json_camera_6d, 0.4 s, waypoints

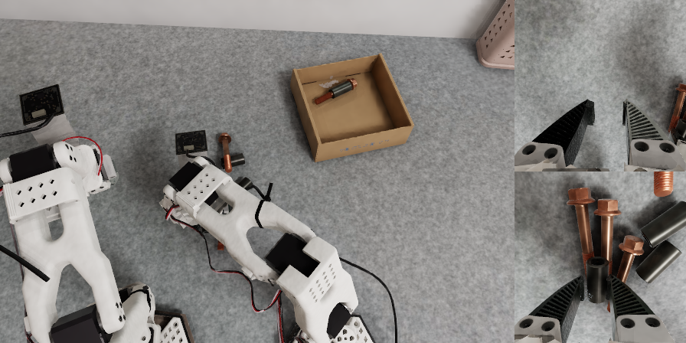R -65 70 547, -2 38 93, 99 -12 7, 20. L -193 10 469, -13 12 98, 93 -34 17, 25. Camera 557, 2 -40 -92
{"right": {"position": [-0.065, 0.070, 0.547], "rotation": [-0.141, -0.917, 0.372, 0.990, -0.123, 0.073], "gripper": 0.020}, "left": {"position": [-0.193, 0.010, 0.469], "rotation": [-0.351, -0.934, 0.071, 0.927, -0.336, 0.168], "gripper": 0.025}}

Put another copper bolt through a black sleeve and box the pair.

{"right": {"position": [-0.066, 0.069, 0.547], "rotation": [-0.132, -0.921, 0.365, 0.991, -0.112, 0.076], "gripper": 0.000}, "left": {"position": [-0.193, 0.011, 0.470], "rotation": [-0.351, -0.934, 0.072, 0.927, -0.336, 0.168], "gripper": 0.026}}
